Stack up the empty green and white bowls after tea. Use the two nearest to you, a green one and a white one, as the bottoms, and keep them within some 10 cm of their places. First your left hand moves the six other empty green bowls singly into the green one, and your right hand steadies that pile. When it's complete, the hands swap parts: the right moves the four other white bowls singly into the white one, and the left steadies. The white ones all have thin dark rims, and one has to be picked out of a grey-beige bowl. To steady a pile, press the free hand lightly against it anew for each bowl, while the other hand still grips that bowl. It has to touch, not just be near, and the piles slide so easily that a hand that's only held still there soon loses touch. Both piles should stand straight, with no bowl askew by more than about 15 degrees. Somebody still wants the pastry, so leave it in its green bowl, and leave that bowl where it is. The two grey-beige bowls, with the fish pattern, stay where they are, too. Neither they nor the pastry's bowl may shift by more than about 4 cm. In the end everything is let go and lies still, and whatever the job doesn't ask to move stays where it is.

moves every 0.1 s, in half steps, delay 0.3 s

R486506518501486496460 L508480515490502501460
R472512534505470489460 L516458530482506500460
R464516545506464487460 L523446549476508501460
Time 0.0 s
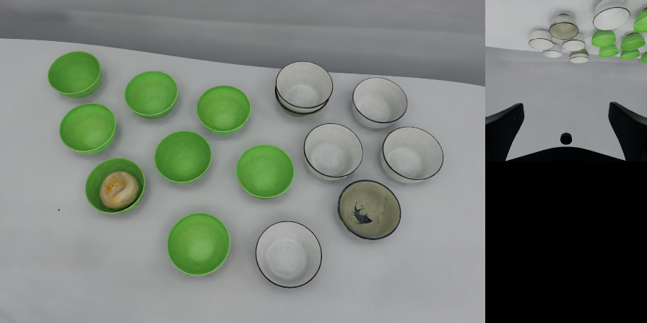C566 R561604228495546589400500495100 L423611244512555583401503513100

R462514546508464487460 L529444563474508500460
R463512543507468489460 L531448568476508499473
R461510540507470489464 L534458574477508497489
R461512540508472487480 L535466580479508497500
R461512538508472487500 L536472584479508497500
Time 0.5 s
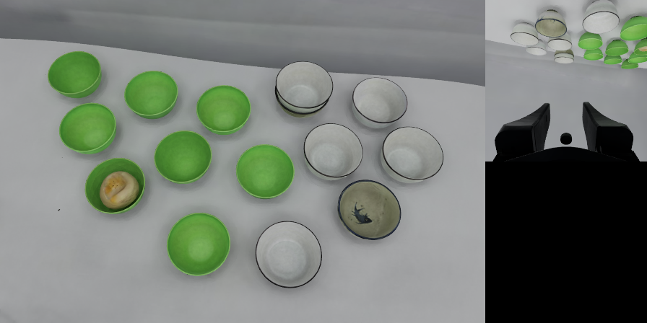C566 R556607233481545587403506476029 L425604251513567573401503515034

R472508528507478491500 L527480563486504498500
R467508527507478491500 L525488565486504498500
R466512529509478489500 L528496573486504498500
R460518534508476487500 L532500585482504498500
R471512526509482489500 L527500565488504498500
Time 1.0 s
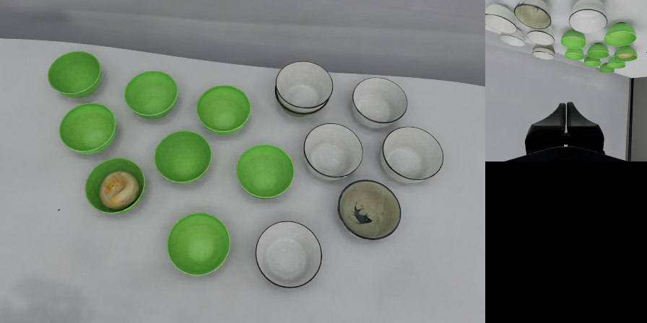C566 R548610239467544584410513458000 L431598265517577561402506519028

R469512524508482487500 L527506565488504498500
R465516525510478485500 L530516571486504498500
R455522526510474483500 L533516580486504498500
R466516521510480486500 L527512563490504497500
R466516521511482488500 L528522561490504497500
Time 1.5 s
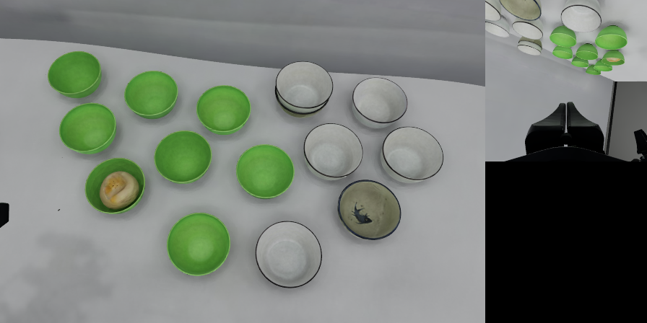C566 R541614244459544580418520447000 L435600279517584551402508519028

R460520520510480486500 L531526564490504497500
R453526523510476485500 L535534576485504496500
R464518517509482489500 L526526559490504497500
R466520517511484488500 L526532555490504497500
R462524515510482486500 L528538557490504497500
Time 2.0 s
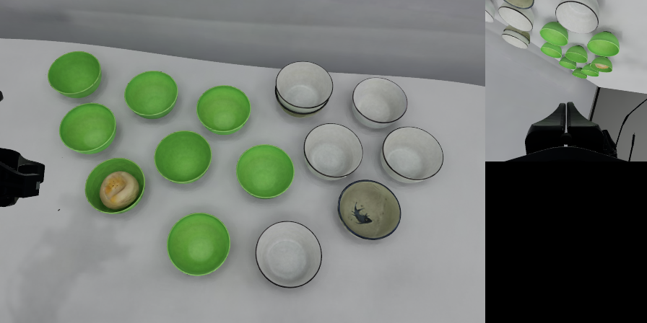C566 R533619247453545576429531437000 L440606292518590541403510520028

R454532516512478482500 L531548566487504496500
R465522513510484486500 L525536551492502497500
R465524513512482484500 L525540549492502497500
R461530513514482482500 L527546551492502497500
R454538514513478478500 L530558558489502495500
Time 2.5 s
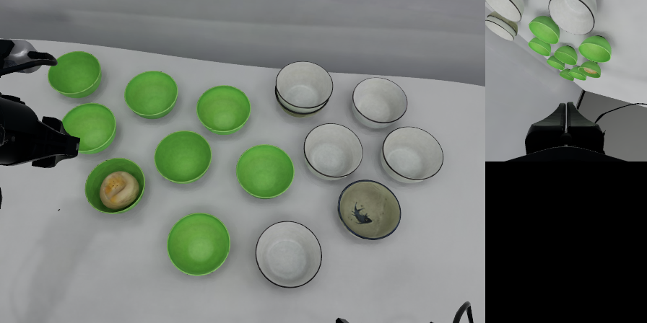C566 R526624250448547572441540430000 L444615303519593531403513521028

R465526511512484484500 L526546543492502497500
R467528511512486484500 L526548541492502497500
R461534513512486484500 L526552543492502497500
R456538516515484480500 L529564549490502497500
R466528515512488486500 L523550537492502497500
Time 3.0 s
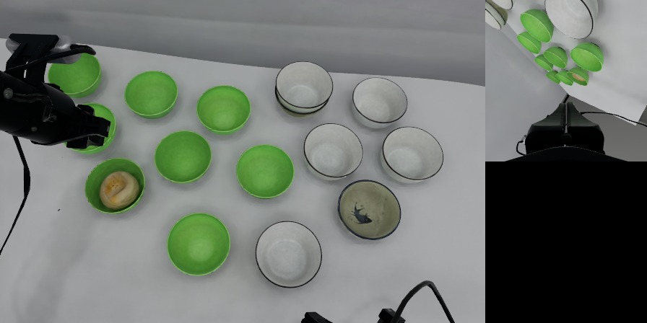C566 R519632252446550568456551427000 L448625312520595523403515521028

R464528517514488486500 L523554533492502497500
R456536520514486486500 L525560533492502497500
R449548523516484482500 L527572537489502495500
R460532520514488486500 L522556527494502497500
R461538522513488488500 L522558525494502497500
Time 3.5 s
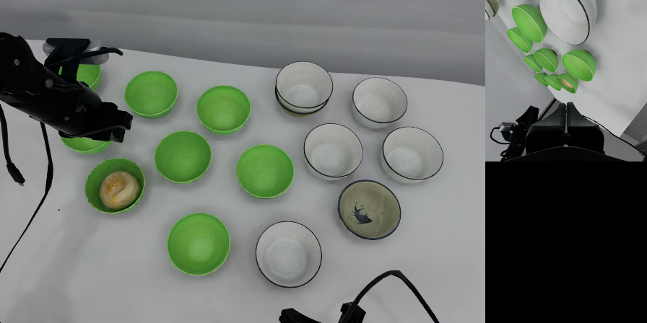C566 R513641253446554565470560426000 L451637319520597516403517520028

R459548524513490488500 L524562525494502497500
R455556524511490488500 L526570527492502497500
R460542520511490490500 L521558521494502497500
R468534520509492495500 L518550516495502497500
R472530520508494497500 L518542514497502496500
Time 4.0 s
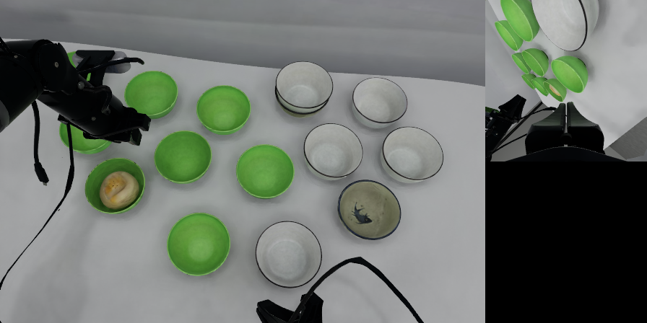C566 R506653257448556564484567427000 L454651324521597509404519520028

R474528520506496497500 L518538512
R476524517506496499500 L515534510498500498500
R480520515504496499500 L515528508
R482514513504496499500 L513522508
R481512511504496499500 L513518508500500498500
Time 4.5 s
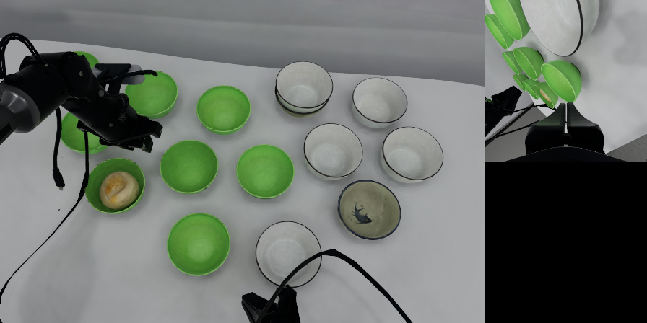C566 R501661260449558564490570429000 L456662326521598504404520520028

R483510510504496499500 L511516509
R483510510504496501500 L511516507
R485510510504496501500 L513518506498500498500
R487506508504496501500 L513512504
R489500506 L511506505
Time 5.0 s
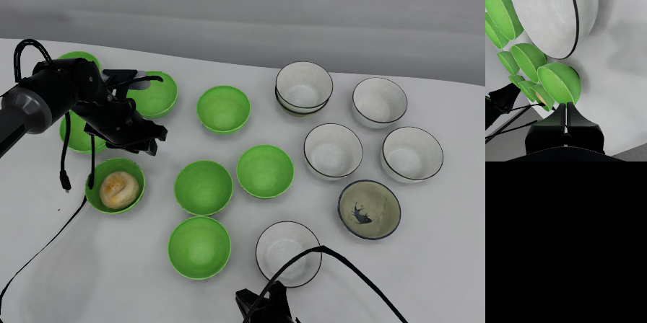C566 R499665262449558563492570429000 L456666326521598503404520519028

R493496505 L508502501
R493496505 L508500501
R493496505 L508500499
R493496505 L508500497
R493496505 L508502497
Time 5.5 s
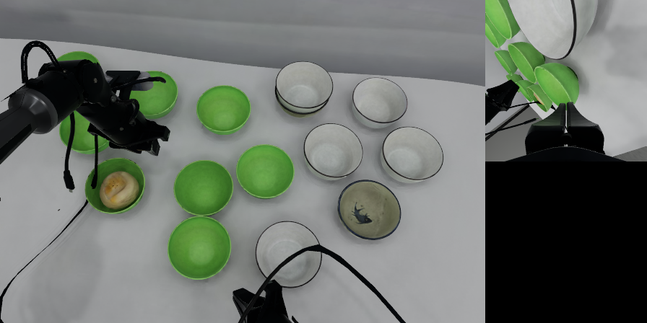C566 R498667262448558563493570429000 L457668327521598503404520520028

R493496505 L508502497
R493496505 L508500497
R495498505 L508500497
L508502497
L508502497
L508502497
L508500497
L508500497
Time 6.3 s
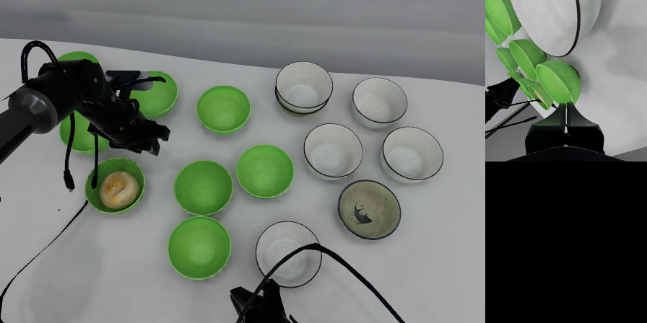C566 R497666263447557563493571430000 L457668327521598503404520520028

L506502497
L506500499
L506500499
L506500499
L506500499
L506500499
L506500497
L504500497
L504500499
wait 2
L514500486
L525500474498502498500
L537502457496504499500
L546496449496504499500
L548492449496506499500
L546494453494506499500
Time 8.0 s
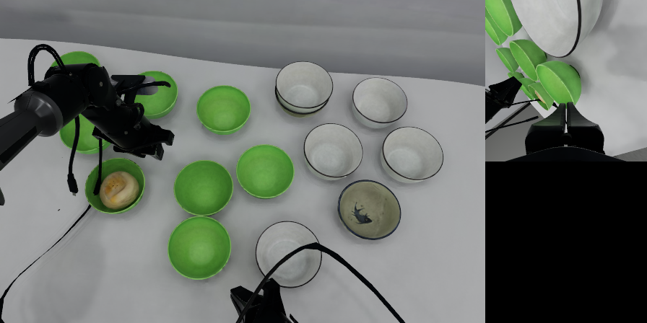C566 R497666263447557563493571430000 L460670324521598500404520520028

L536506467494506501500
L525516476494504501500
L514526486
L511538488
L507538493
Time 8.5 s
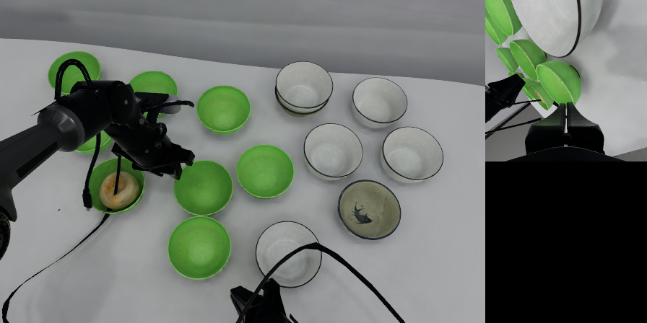C566 R497666263447557563493571430000 L468670316521598495405521525028

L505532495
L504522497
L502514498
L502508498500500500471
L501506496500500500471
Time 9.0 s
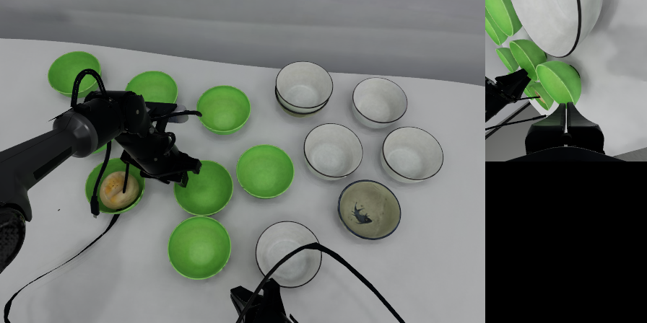C566 R497666263447557563493571430000 L470675314520598493405521524028

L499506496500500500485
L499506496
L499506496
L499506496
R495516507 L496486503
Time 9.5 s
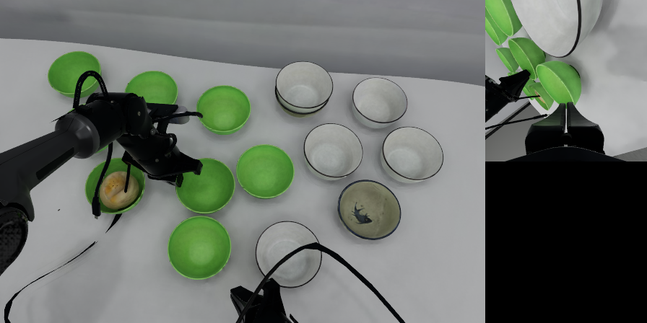C566 R497666263447557563493571430000 L470676314521598493405522525003

R488532516 L491466509
R485546520 L489438506500502500498
R485550520 L486414502502504500498
R488540516 L488414500
R490532514 L492416483504506499498
R491528511 L495422462504508501498
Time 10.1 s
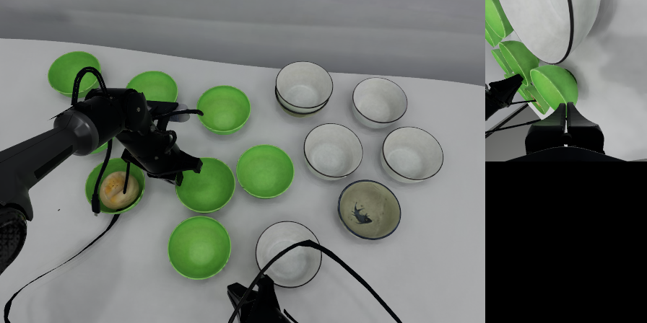C566 R495672265448557563494571430000 L471673314520598492406522526003

R493528509 L494422444502510502498
R493518511 L498440428502512502498
R492508513 L503456417500514502498
R490500514 L503470417502514500498
R493502509 L502480441502512500498
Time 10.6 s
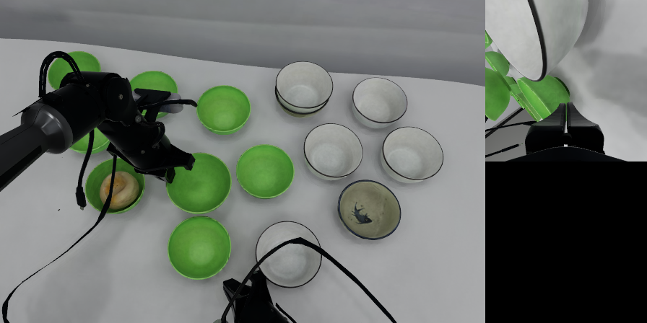C566 R493679268447557563494572430000 L469658308520598492407522530003

R497506505 L503498459504510499498
R498508502 L502512471506506499498
R500508500 L502518471506506497498
R500506500 L503516475506504497498
R500508500 L504510481506504497498
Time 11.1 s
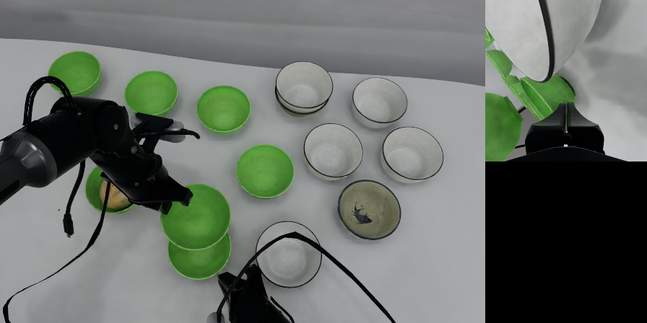C566 R491679270447555564493573432000 L470655294518598488409521536003

R500506500 L506504487506504497498
R502506500 L505502489504504497498
R502506500 L505500491
R500506502 L503496495
R497506505 L504494499
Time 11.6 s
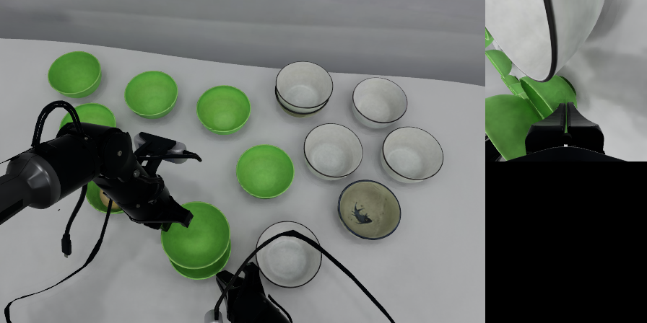C566 R490679271447555564493572431000 L469660289517598488410520539003

R497506505 L504492501506500497498
R497506505 L504490501506500497498
R500506502 L504490501
R502506500 L502490502
R502506498 L502490502
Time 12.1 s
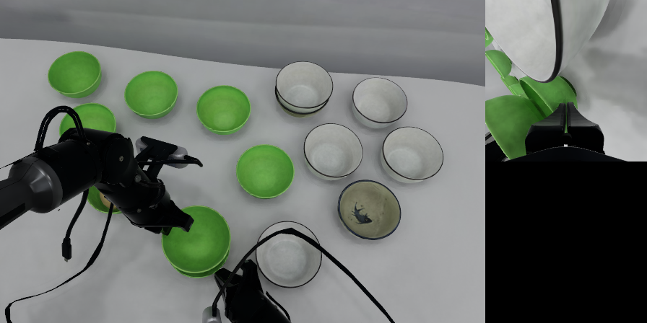C566 R489679272447555564492572431000 L469661288517598488411520540003

R502506498 L502490502
R502506498 L502490502
R502506498 L502490502
R504506497 L502492502
R504506497 L502492502
R502504498 L502494502
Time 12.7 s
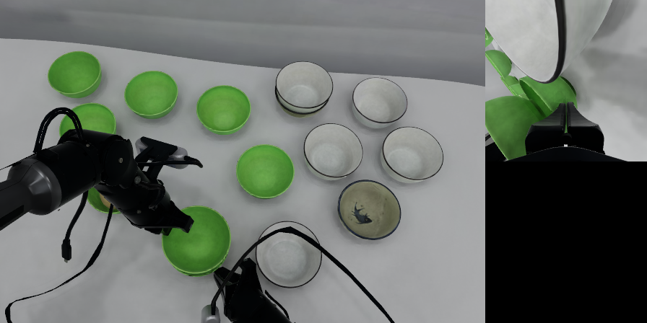C566 R489679272447556564492572431000 L470661287517598489411520540003

R502502498 L502494502
R502502498 L502496500
L502496502
L502496502
L502496502
L502496502
L502496502
L502496502
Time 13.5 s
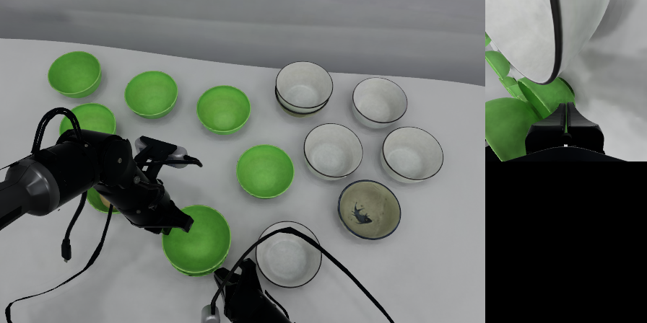C566 R489680272447557563493571430000 L470660288518598489411520540003

hold
hold
hold
hold
R500500502 L494520503500500498498
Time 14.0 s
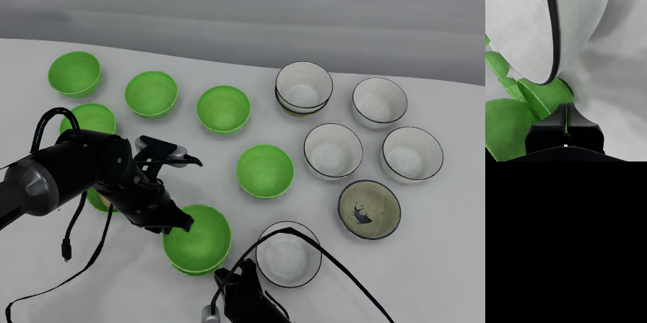C566 R489680272447557563493571430000 L470660288518598490411521540003

R499500504 L489542506499500496498
R497500505 L487558506
R495500505 L485568506497498496498
R495498507 L486562502
R497498506 L488552502
R497500506 L492538499
R497500506 L492530499
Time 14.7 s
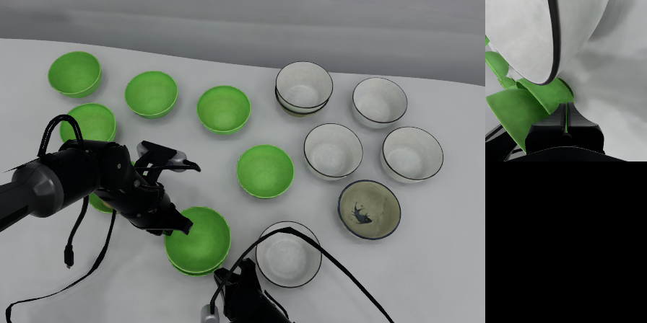C566 R489680272447557563493571430000 L469667289521597491412523542003

R497500506 L492522497
R497500506 L492518497
R497500506 L491516495
R499500506 L491514495
R499500506 L491514495496498503514
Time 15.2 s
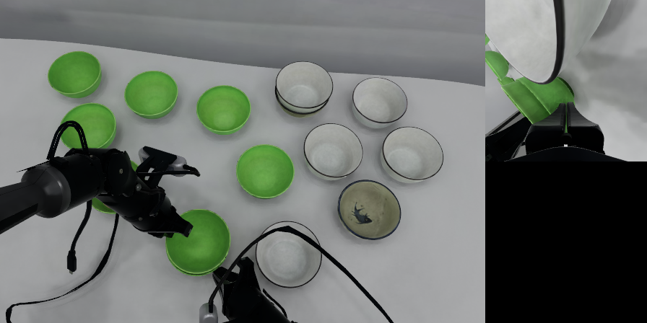C566 R489680273447557563493571430000 L469671289522597492412524542003

R499500504 L491512495496498503511
R499500504 L490498497496498503507
R499500504 L484484498
R502500502 L492468515498498502515
R504500499 L501456534500496502515
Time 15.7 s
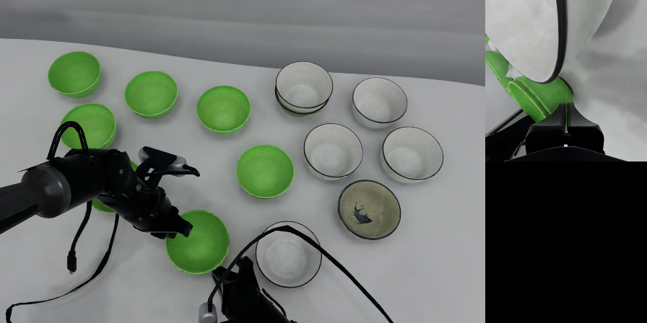C566 R488680273447557563493571430000 L469671289522597492412524542013

R507500495 L519466554502494502509
R511500492 L531480564504492501500
R513500490 L533496562503492504500
R511498490 L538512555501492504500
R509496491 L543518553501494504500
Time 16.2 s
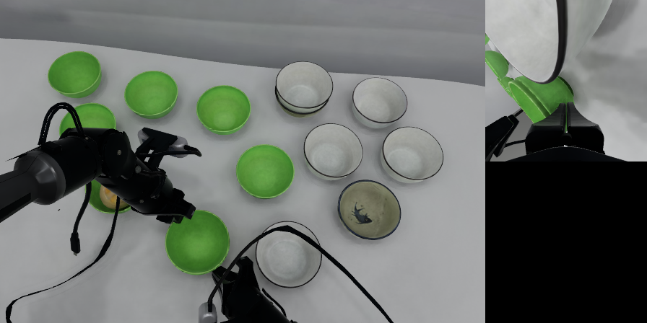C566 R489680273447557563493571430000 L472664297524597496412524540027

R509496491 L545520552501494504500
R505496493 L549522552503492504500
R503494495 L549524550503490504500
R502494498 L547526546503492504500
R502496498 L530524530501494504500
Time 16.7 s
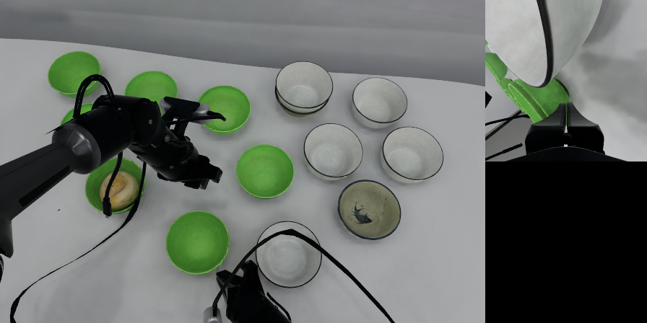C566 R490681271448558563494571430000 L482663310526597503410523537027

R502494498 L523526523499494504500
R502494498 L521526519499494504500
R502496498 L521526517499496504500
R502496498 L518526514499496504500
R502494498 L514524510
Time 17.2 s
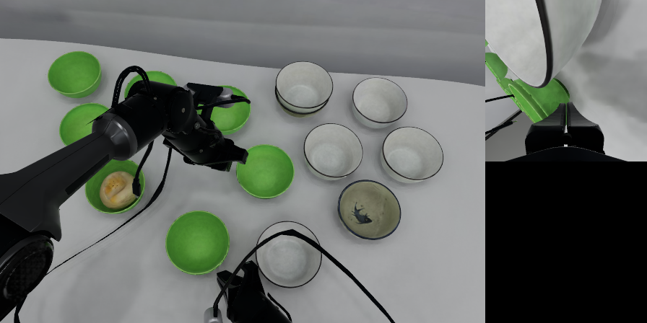C566 R491681271448558563494571430000 L492665318526596507408522533027

R502496498 L509524509499496504500
R502496498 L505522507
R502496498 L505522507
R502496498 L505522507499498504500
R502496498 L503522506
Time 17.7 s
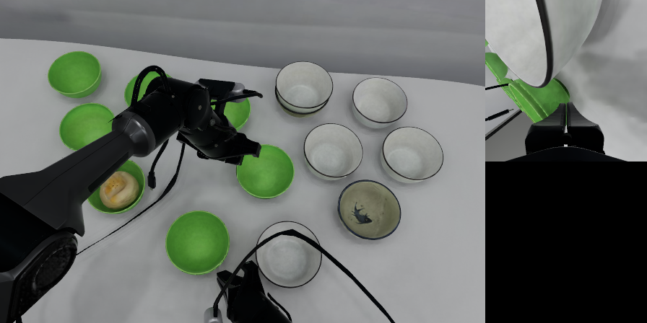C566 R490680271448558563494571430000 L497666322527596509408523531027

R502496498 L498522502
L494520501
L492520497497500505500
L492518497
L492520497497500506500
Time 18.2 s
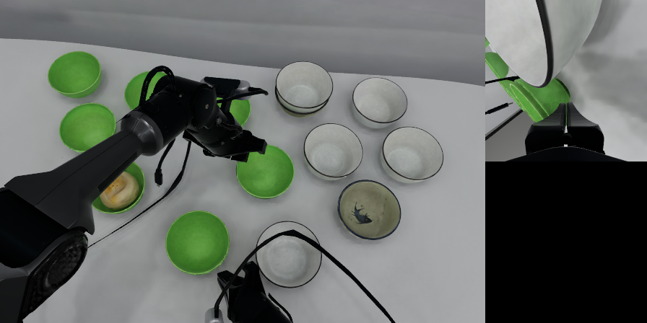C566 R491680271448557563494571430000 L499667324527596510408523530027

L492520497497498506500
L492518497
L492518497
L492518497
L492518497
L492518497
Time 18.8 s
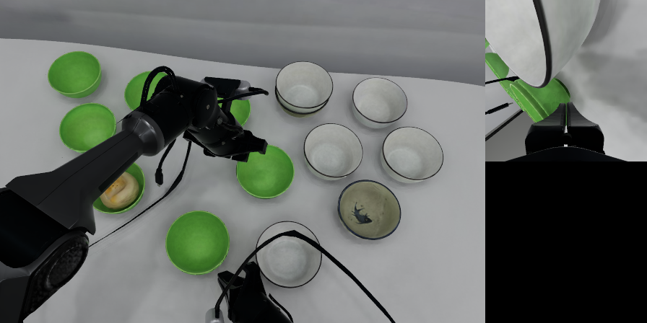C566 R491680271448557563493571430000 L499667324527596510407523530027

L492516497
L494510499
L496506501
L498506498
L498506500
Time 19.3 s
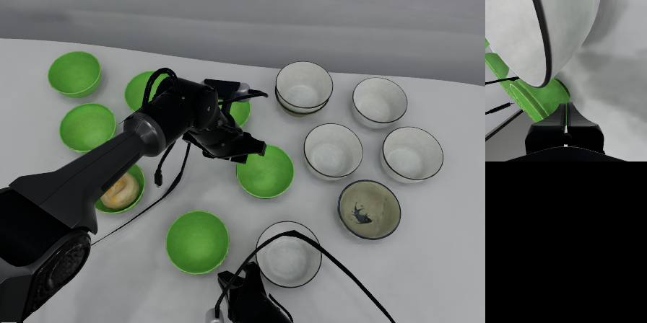C566 R491680271448557563493571430000 L498669323525596510407521530027

L496506501
L496506501
L496506499
L496506499
L496506499
L496506499
L496506499
L496506499
L496506499
L500524500
L502542500
L504548499
L508544501
L508530501
L508520501
L506510503
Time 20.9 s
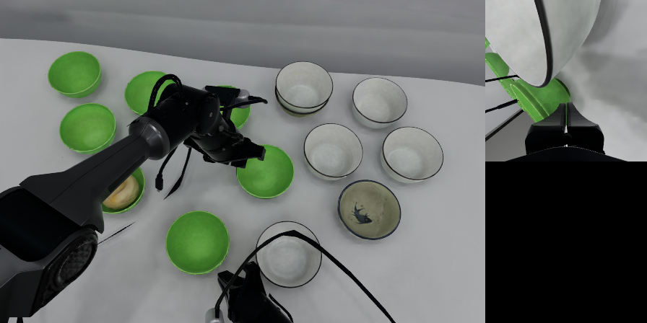C566 R491680271448557563493571430000 L498674323524597508407521529027

L505506503
L503504504502500498472
L505502503502502498472
L505500503502500498485
L503500504
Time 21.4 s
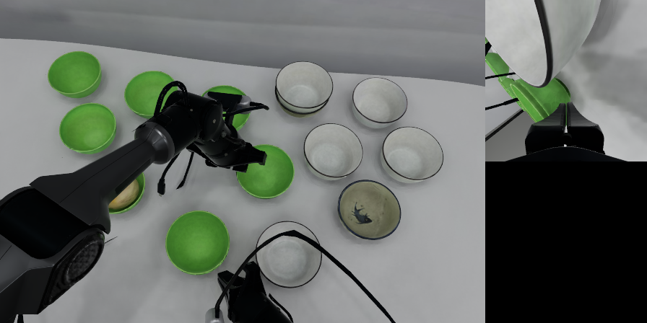C566 R491680271448557563493571430000 L499677323524597508407520529021

L502500502
L502500502
L500480500
L498460498
L482440488500502498497
L471418480502504498497
L472418484504504497497
R499500504 L465422479506504497497
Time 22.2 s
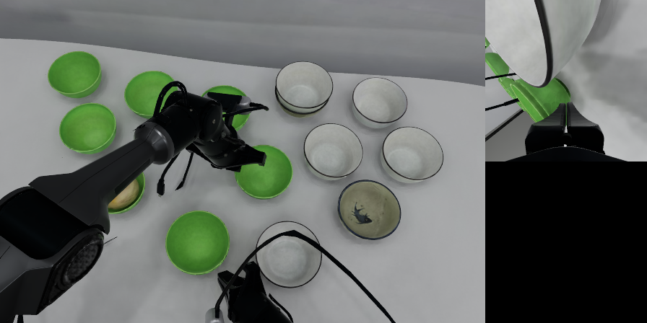C566 R491680271448557563493571430000 L498677322523597507407520529003

R497498506502500500500 L458428469503504495497
R497498510 L450430460503504495497
R497498508 L467444478505502495497
R493498511 L468450476505502493497
R491498511 L463452467505502493497
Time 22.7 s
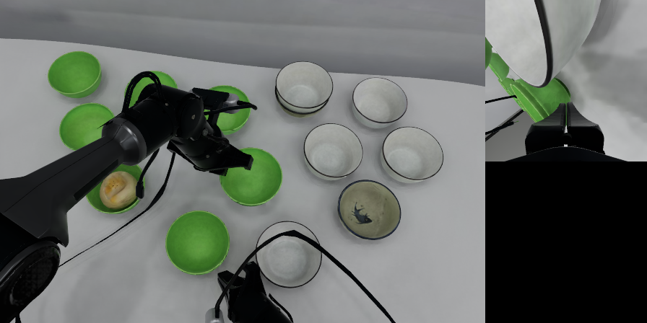C566 R491680271448557563493571430000 L491664314522597505408519533003

R492498513 L453450454505502493497
R493500511 L468458472505500495497
R495502509 L468466470507500495497
R495504511 L465474462507502493497
R495504511 L457478451505502495497
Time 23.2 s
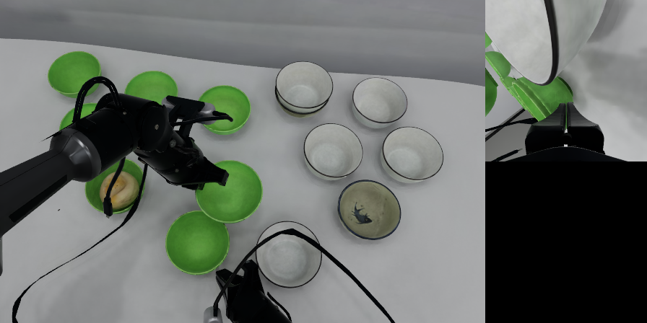C566 R490679272447556564492572431000 L482657305523597504409520536003

R495504511 L467478464505502493497
R497504508 L476490475505500493497
R497506508 L484498484505500495497
R499506508 L486504486505498495497
R499506508 L488504489505498495497
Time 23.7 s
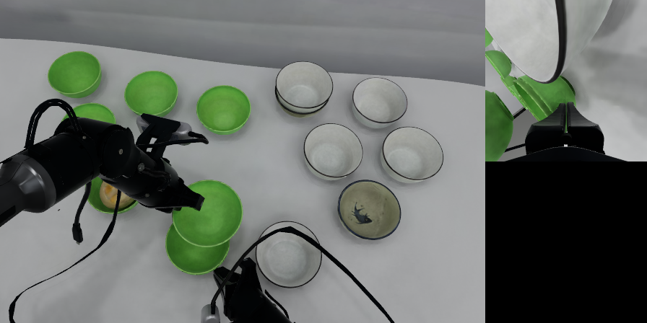C566 R489679273447556564492572431000 L474654296523597504410520538003

R499506508 L491502493505498495497
R499506508 L494498497505498495497
R499506508 L496496499505498495497
R499506508 L496496499505498495497
R499504508 L494496499505498495497
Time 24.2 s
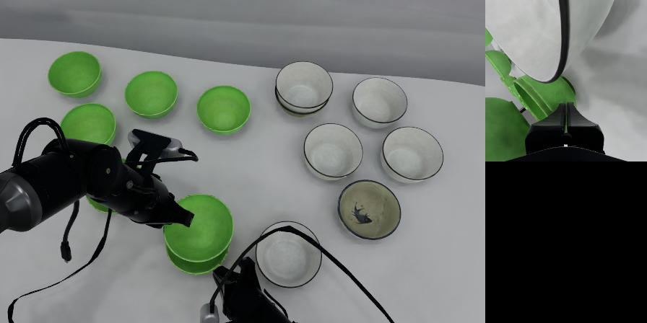C566 R489679273447556564492572431000 L471657291523597503410520539003

R499504506 L496496499505498495497
R500504502 L498492502505496495497
R500504502 L501490506505496495497
R500504502 L503488510505496495497
R500504500 L503488510505496495497
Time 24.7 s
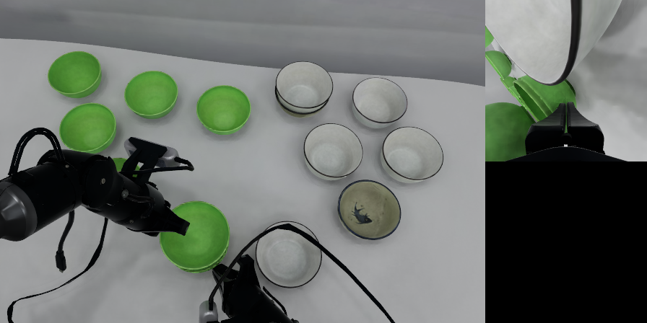C566 R489679274447556564493572431000 L469659289523597504410520540003

R500504500 L503488510505498495497
R500504500 L503488510505498495497
R500504500 L503488508503498495497
R500504500 L503488508503496495497
R500504500 L503488508503496495497
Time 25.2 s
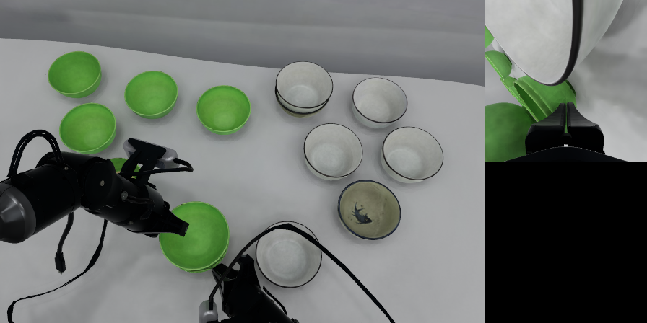C566 R489679274447556564493572431000 L469659289523597504410520540003

L503488508503496495497
L501488508503496495497
L501488508503496495497
L501490508503498495497
L503492506
L503492506
L501492506
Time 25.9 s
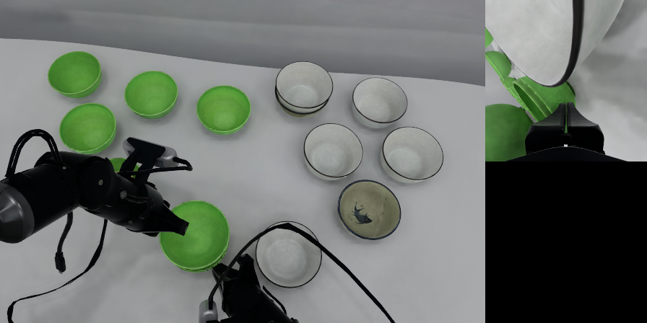C566 R489680274447556564493572431000 L469658289524597505410520539003

L501492506
L501492506
L501492506
L501492506
L501494506
L501496504
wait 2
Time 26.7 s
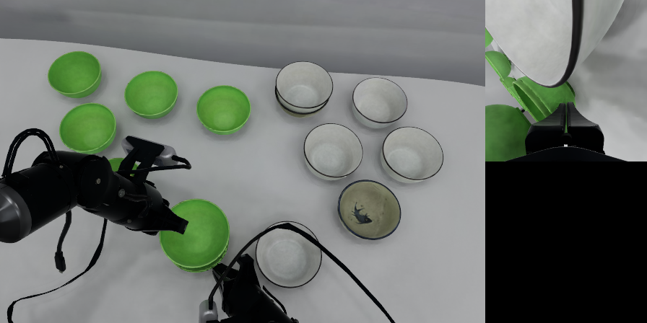C566 R489680274447556564493572431000 L470658289525597505410521539003

hold
R498500502 L496520503
R496500503 L491542505500500502497
R497500505 L489556506
R497500505 L490568503
R495498507 L494560499
R495498507 L496552499
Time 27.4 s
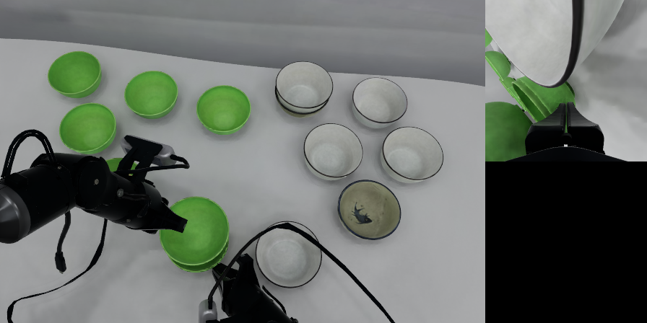C566 R488680274447557563493572430000 L469660290526596507411521539003

R497498506 L498538498
R497496506 L498530498
R497496506 L497522496
R497496506 L497518494
R497496506 L497516494
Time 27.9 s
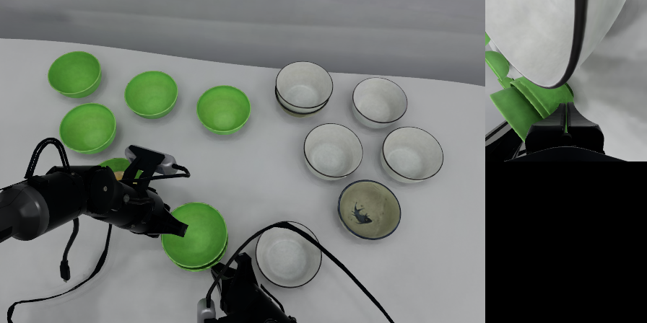C566 R488680274448557563494571430000 L468668291526596507410521539003

R497496505 L497514494
R497496505 L497512494496500503514
R499496504 L497512494496500503510
R499496504 L493496495496500503507
R499496504 L489478493
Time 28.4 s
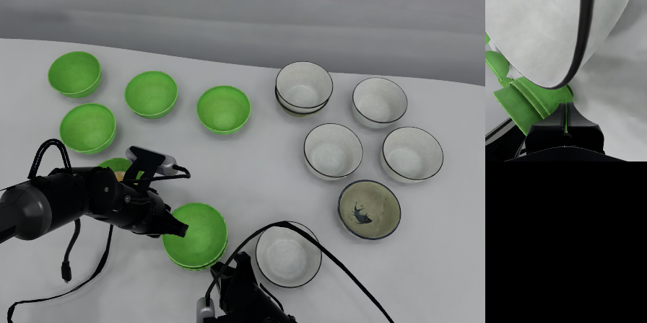C566 R488680275448557563494571430000 L468669291526596508411521540004

R500496500 L494466519496496503515
R504496497 L500458544498494502515
R504496497 L501472538498494502508
R505496495 L502486548500492502500
R509496491 L508498557498490502500
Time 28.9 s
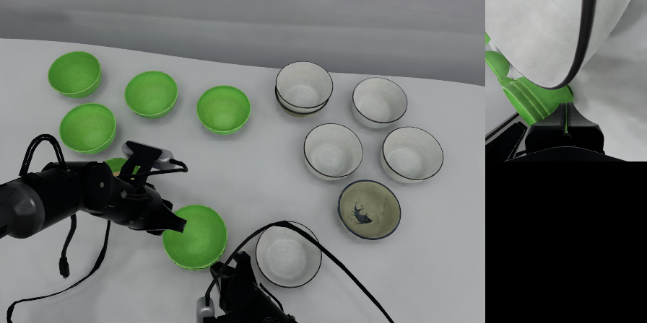C566 R487680275448557563494571430000 L468665293526596509410521538023

R511496488 L512502573500486502500
R511496488 L512508577501486504500
R509494489 L512514577501484504500
R507492489 L511516579499484504500
R505492491 L505518552497488505500
